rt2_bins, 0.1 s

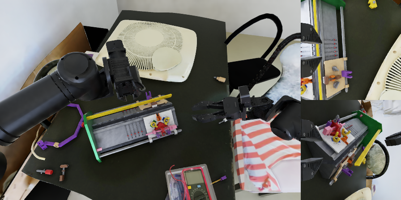R 494 -163 115, 24 87 -42, 96 -26 0, 36. L 534 107 230, 28 3 -96, 13 -99 1, 27. Camera 142 78 750, 57 -8 -82, -13 -99 0

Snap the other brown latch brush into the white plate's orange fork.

0 128 128 128 128 128 128 168 121 140 130 128 130 127 188
